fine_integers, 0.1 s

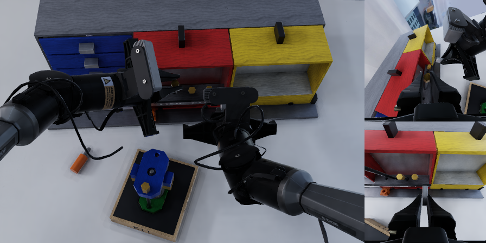R 366 -59 108, 79 5 -61, 7 -100 0, 10. L 382 35 186, 42 -79 -44, -87 -23 -43, 13. Camera -9 17 755, 48 0 -88, 1 -100 0
36587,-5904,10826,-27909,-914,-13759,986,38162,3484,18564,17212,-17302,14508,1337

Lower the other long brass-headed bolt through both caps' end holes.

36586,-5913,10825,-27911,-908,-13745,0,37963,3390,19263,17245,-17351,14667,0
